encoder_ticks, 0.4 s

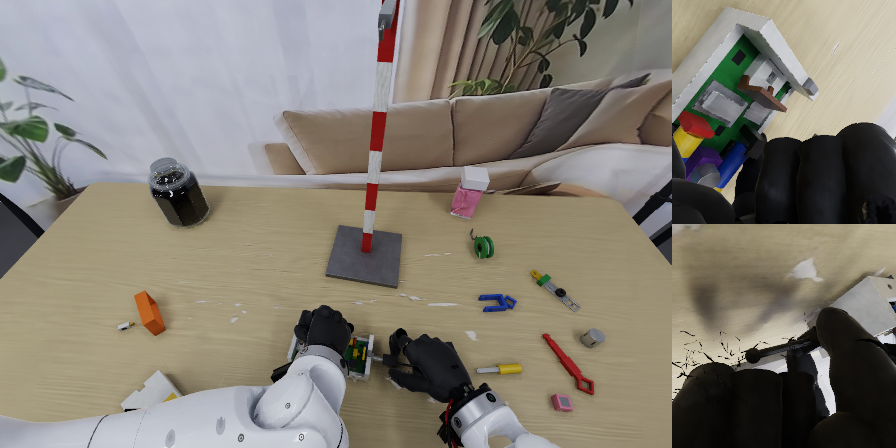R joints -99 -46 46 -98 -35 9 -25, 355 -110 33, 17 84 -51, -98 19 -2, 18, tips 13 -135 200, 20 -152 189, -4 -128 129, 4 -129 100, 23 -132 101. L joints 53 -65 -1 -97 95 33 -56, 389 31 28, 6 25 -97, 98 -21 0, 68, tips -41 112 201, -23 200 197, -21 139 96, -6 135 87, 10 128 81. Camera 161 -12 621, 68 1 -74, 0 -100 -1
923,1530,2573,930,1654,2145,1766,18,13,-135,200,20,-152,189,-4,-128,129,4,-129,100,23,-132,101,2653,1309,2038,947,3126,2421,1412,68,-41,112,201,-23,200,197,-21,139,96,-6,135,87,10,128,81

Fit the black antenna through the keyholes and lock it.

932,1516,2566,932,1648,2153,1774,0,13,-135,200,20,-152,189,-4,-128,129,4,-129,100,23,-132,101,2653,1310,2038,947,3126,2421,1412,24,-42,112,201,-23,200,197,-21,139,96,-6,135,87,10,128,81
